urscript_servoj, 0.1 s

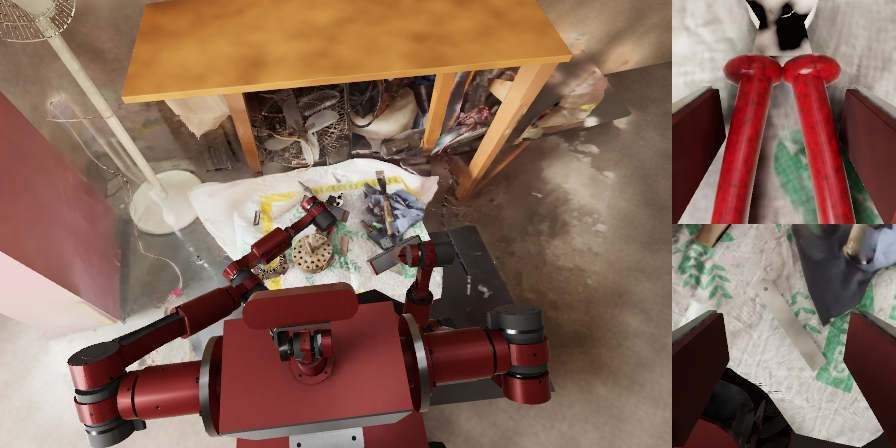R joints 121 -101 -93 -126 -10 129 -25, 380 -229 165, 46 5 -89, 36 -93 13, 53. L joints -132 -126 130 -27 6 52 -25, 654 -84 20, 43 -26 -86, -51 -86 1, 51. Camera -138 -39 1256, 51 -3 -86, -11 -99 -3
servoj([2.1070, -1.7637, -1.6268, -2.1935, -0.1769, 2.2565, -0.4289]) # right
rq_move(109) # right
servoj([-2.3123, -2.2004, 2.2662, -0.4756, 0.1080, 0.9135, -0.4326]) # left
rq_move(114) # left

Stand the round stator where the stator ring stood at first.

rq_move(112) # right
rq_move(211) # left
